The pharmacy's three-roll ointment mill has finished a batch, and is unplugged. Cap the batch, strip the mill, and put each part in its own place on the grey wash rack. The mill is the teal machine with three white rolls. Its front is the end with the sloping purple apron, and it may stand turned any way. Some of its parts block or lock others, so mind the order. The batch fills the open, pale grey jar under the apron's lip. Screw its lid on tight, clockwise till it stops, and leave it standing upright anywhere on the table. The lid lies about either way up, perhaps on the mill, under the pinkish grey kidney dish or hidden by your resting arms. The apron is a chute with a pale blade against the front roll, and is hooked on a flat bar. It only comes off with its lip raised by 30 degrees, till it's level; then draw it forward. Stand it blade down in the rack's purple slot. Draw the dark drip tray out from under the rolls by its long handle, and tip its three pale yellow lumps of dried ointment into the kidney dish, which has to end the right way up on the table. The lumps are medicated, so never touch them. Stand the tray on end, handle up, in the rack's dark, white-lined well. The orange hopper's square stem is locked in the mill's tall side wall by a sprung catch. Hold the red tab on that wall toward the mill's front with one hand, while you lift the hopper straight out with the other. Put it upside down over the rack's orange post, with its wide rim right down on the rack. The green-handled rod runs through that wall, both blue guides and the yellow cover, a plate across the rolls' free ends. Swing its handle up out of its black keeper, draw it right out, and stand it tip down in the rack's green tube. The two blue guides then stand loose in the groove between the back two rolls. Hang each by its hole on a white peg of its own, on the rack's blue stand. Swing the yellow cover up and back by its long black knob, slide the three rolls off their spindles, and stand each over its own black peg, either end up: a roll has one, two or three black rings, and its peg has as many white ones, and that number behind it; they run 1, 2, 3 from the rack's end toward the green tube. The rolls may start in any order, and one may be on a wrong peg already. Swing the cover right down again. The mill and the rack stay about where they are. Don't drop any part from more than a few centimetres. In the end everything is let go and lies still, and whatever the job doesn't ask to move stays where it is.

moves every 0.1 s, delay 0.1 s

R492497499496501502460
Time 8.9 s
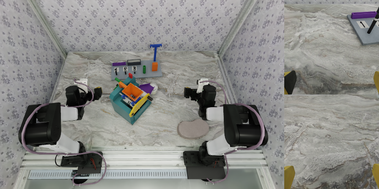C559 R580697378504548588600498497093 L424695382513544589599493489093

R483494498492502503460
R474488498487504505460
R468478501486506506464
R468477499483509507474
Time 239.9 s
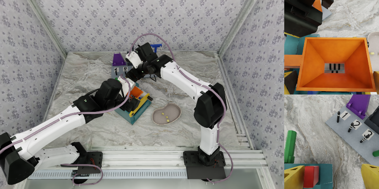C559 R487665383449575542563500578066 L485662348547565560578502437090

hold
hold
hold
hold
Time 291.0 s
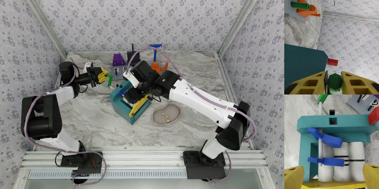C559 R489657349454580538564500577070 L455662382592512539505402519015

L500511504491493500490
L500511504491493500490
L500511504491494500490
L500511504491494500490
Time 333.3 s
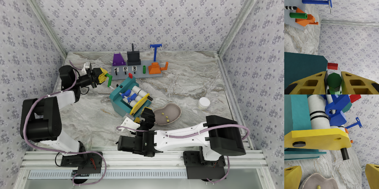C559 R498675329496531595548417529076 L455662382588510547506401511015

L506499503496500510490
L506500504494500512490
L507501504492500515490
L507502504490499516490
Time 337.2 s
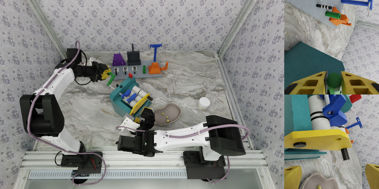C559 R498675329496532595548418530076 L458665385578552535539416539015

L480503515499496499490
L482502512500496499490
L486503510499496499490
L486503510499496499490
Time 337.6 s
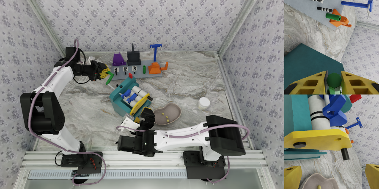C559 R498675329496532595548418530076 L456665387578552535539416538015

L486503510499496499490
L486503510499496499490
L488503509499497499490
L493503506
L498502504
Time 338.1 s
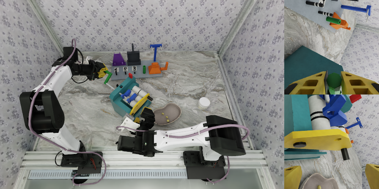C559 R498675329496532595548418530076 L453666389578552536537416540015

L499501503
L499500503
L499500502
L499500502
L499500502
L499500502
L500500502
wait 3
L498499503
L496499504500500500490
L492499508
L488499509
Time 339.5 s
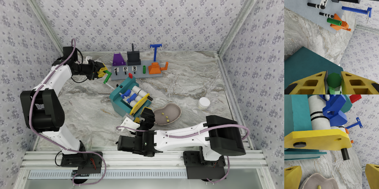C559 R498675329496532595548418530076 L451667391577552537537417541015

L486498509
L486496508
L486496507499503497490
L487496506499504497490
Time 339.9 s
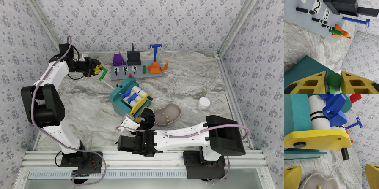C559 R498675329496532595548418530076 L444667397574554540538417541015

L487495505498504496490
L489494505499505496490
L495495499498505496490
L500494495496505493490
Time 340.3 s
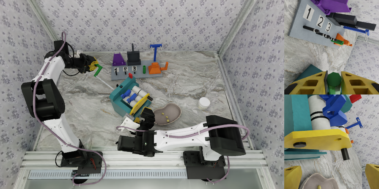C559 R498675329496532595548418530076 L436669403571556543541418539015

L506489490494505490490
L508484491494505488490
L510484489493504487490
L512485488492504487490
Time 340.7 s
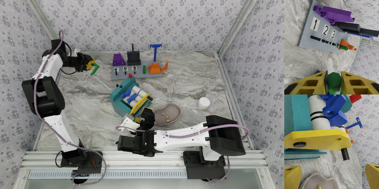C559 R498675329496532595548418530076 L431670407569558543546419536015

L513485487492504486490
L513485489492504486490
L512484489492503486490
L512484489492503486490
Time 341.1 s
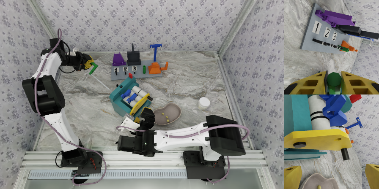C559 R498675329496532595548418530076 L429670408569558543546419536015

L515484486492503485490
L517484485492504485490
L519484484492504485490
L520484484492503485490
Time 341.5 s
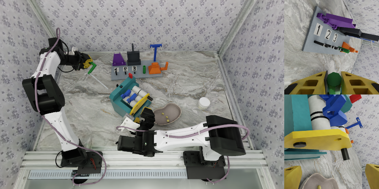C559 R498675329496532595548418530076 L428671409569559542547419536015

L520483484492503485490
L520483484492503485490
L519483485493503485490
L518483488495503486490
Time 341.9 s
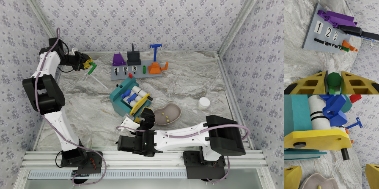C559 R498675329496532595548418530076 L428670408570559541545420539015

L516485490497503489490
L512486493499503491490
L508488496501502494490
L505490498502501496490
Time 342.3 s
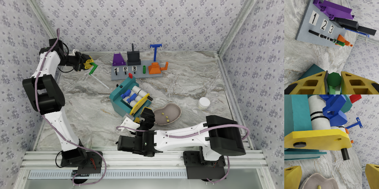C559 R498675329496532595548418530076 L431668406576554537538418542015

L503493499
L501495500
L501497499
L500497499
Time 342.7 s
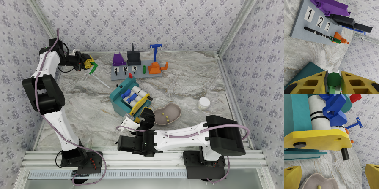C559 R498675329496532595548418530076 L432667405577552537536417542015

L500498499
hold
hold
L500503500
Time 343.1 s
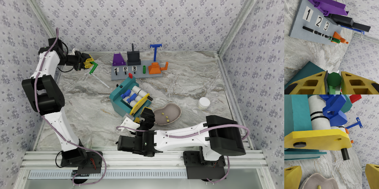C559 R498675329496532595548418530076 L432666405577552537536416541015

L499503501
L499502502
L499501502
L499501502
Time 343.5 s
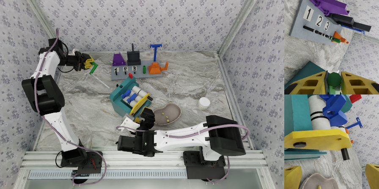C559 R498675329496532595548418530076 L432666405577552537536416541015

L499501502
L500501501
hold
R514495505497500504485 L498500501503503503490
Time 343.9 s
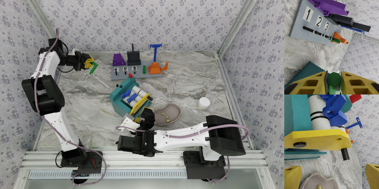C559 R498675329496532595548418530076 L432666405577551538536416541015

R527491510494500508485 L498500501507507505490
R531489510493500509492 L497500501508508505490
R534484515492501514500 L500500501509509506490
R531485517490500516500 L503504500509510506490
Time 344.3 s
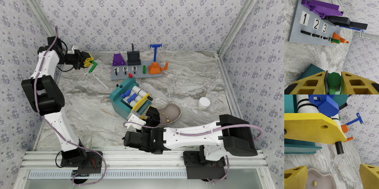C559 R506671332495536593553422533062 L432663406577551539542414529015

R532490518490499516500 L505506500508511506490
R530489521489498517500 L509504501510512507490
R525490524488496518500 L513503502512512508490
R518493522489495517500 L514507502510511507490
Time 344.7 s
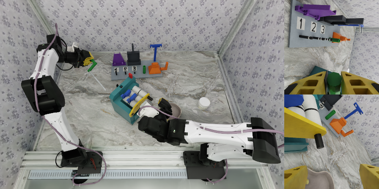C559 R519667339493544589565434538062 L433661406577551538550414514015

R513495524489494518500 L517504503512510507490
R508497527489493519500 L519500504515509508490
R505498524491493518500 L517499505515508507490
R500497527491492520500 L520492505518508508490
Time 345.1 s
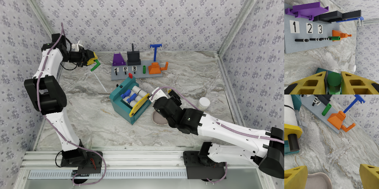C559 R527666348490552585573447542062 L439662406578551536554416502015

R495496530491490522500 L523484507521508508490
R493493529493491521500 L521483506520506507490
R487492533494490522500 L525482507521506507490
R481490536494489523500 L527483509522506507490
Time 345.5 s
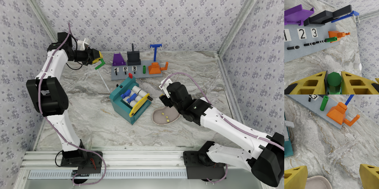C559 R533670358482562577581464547062 L447658407579549538558420483015

R481488536496490523500 L524485510520505507490
R482489539497492523500 L527483511521505507490
R479490539497491524500 L528481511522505508490
R479489539497492523500 L526482511522504507490
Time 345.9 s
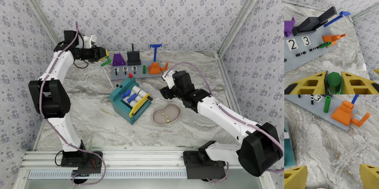C559 R533673368473566570584480551062 L455655408579547540559426469015

R480491540497493524500 L528480511523504507490
R480492540497494525500 L529480511524504507490
R482493538497494523500 L527480512523503507490
R483496539496495523500 L529479512523504507490
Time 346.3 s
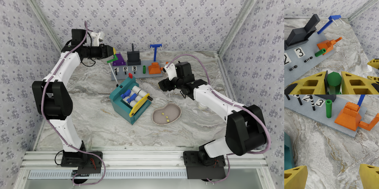C559 R531679382461568561585501553062 L467651409580543543560437451015

R483497540496496524500 L530477513524504508490
R484497537497496523500 L527478512523503507490
R487501536496497523500 L530475513525503507490
R489503536495498524500 L532472515527504507490
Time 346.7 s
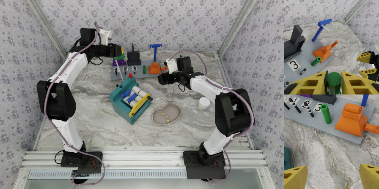C559 R530685392451567555584519551062 L477649409580540544559448439015

R490500534496498522500 L528473515526503507490
R493503533495499522500 L531472516527504507490
R496505532494500523500 L533475517527504507490
R496502528496500521500 L528481517524503506490
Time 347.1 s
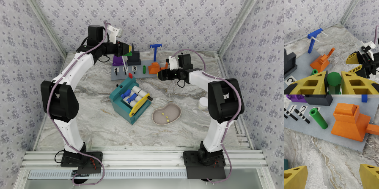C559 R530691401443565551581535546062 L487643409581537545557462427015

R496496518498499516500 L533487517524504507490
R493488508502498512500 L536493517525505508490
R490481506505497509500 L528498518520503507490
R491482506505497508500 L531498513521504507490
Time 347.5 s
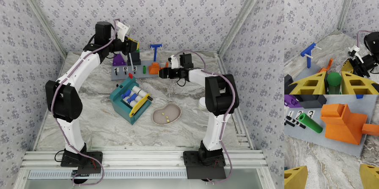C559 R531695405439562549579546541062 L499638408584532544551482416015

R492483505505497507500 L530498510521504506490
R492483505505497507500 L527497511520503506490
R494485505505497506500 L526501510518503505490
R496488504504498504500 L522505512516502504490
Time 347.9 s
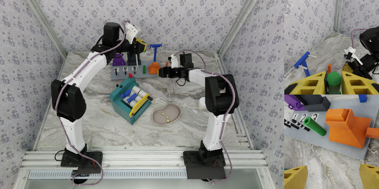C559 R530693406436559549577548543062 L506637406585530543546494412015

R499493503502499502500 L518507513514501503490
R501496501 L516509514512501503490
R502499500 L512512515509500503490
R502501500 L508515516507498502490
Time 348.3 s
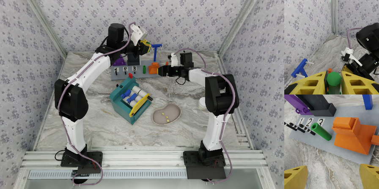C559 R529691407433556549574549546062 L511638405587529541542503409015

R502501500 L506515517505498502490
L505514517505497501490
L506518517504498501490
L505518516503497501490
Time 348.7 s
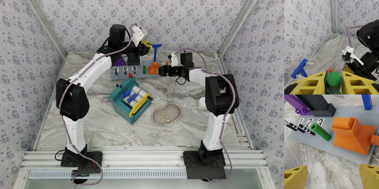C559 R529691407433556549574549545062 L512639406586529541542504409015

L505517515503498502490
L504516514503498502490
L504515514503498502490
L504514514503497501490
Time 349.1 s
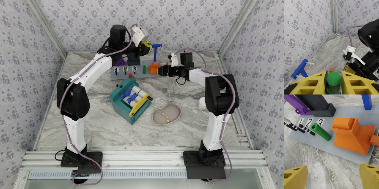C559 R529691407433556549574549545062 L512640407586529541542505409015

L504514513503497501490
L504511511502498501490
L503506507
L501500504
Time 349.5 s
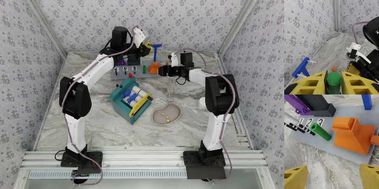C559 R529691407433556549574549545062 L513644409585530543543506410015

L500494502
L500491501
L500493500
L500493500
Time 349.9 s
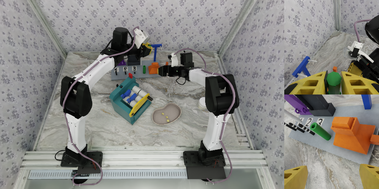C559 R529691407433556549575549545062 L513645410585530543543507410015

L500495500
L500496499
hold
hold
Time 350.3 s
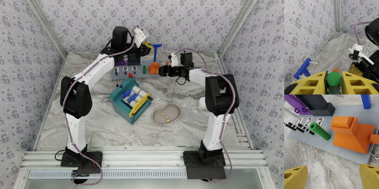C559 R529691407434556549575549545062 L513644410585529544544508410015

hold
L501502499500501497490
L501504498500503495490
L501508499500503495490
L501515498498503495490
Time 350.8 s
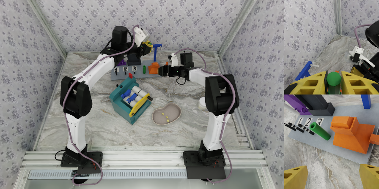C559 R529691407434556549575549545062 L513642411586526544543509410015

L500519498497502496490
L499520499496502497490
L499518499496502498490
L498515499496502498490
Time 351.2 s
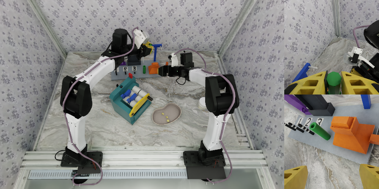C559 R529691407434556549575549545062 L514643410588522543542510410015

L498516499495501499490
L498518499494501500490
L498519499494501500490
L497519499494501500490
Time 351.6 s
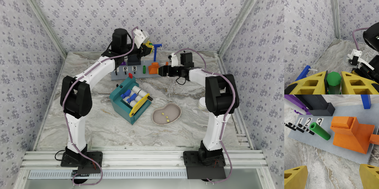C559 R529691407434556549575549545062 L514643410588521543542509410015

L498517499495501500490
L499512500496501500490
L499505501
L498501501
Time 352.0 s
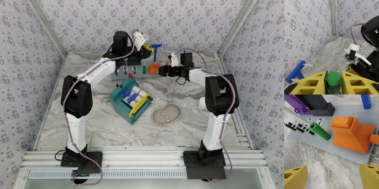C559 R529691407434556549575549545062 L515648409589523540540505409015

L498499501
L498499501
L498499501
L498499501
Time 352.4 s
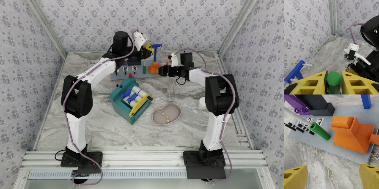C559 R529691407434556549575549545062 L515648409589523540540505409015

hold
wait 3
L500505501
L501510502499500501490
L502518504498500501490
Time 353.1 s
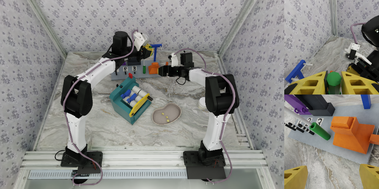C559 R529691407434556549575549545062 L514648410589523540540505409015

L503523506497500502490
L503528507497500502490
L503528506496500502490
L502524505497500502490
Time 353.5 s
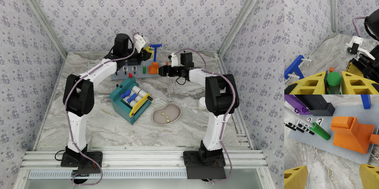C559 R529691407434556549575549545062 L515655411588525539540503408015

L501516503
L501515503
L501515503498499501490
L501516503
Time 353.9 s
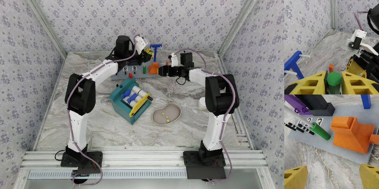C559 R529691407434556549575549545062 L515657412588526539540502408015

L501517504
L501519504497499502490
L502522504497500502490
L502522504497500502490
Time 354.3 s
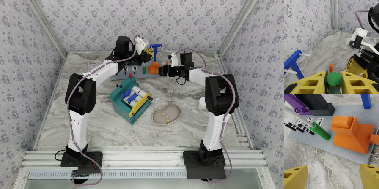C559 R529691407434556549575549545062 L515658412588526539540501408015

L502522504497500502490
L502521504497499502490
L502519504498499502490
L501514502
